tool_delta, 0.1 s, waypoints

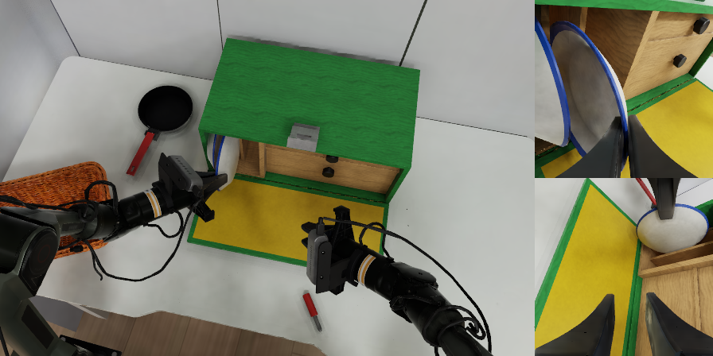R 76 822 270, -64 51 57, 0 -75 66, 24. L -94 847 397, 81 31 50, 58 -29 -76, 3. Camera 990, 0 91 42, 100 0 0

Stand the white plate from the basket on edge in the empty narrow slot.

R501500500499500500499 L503490507501500500497
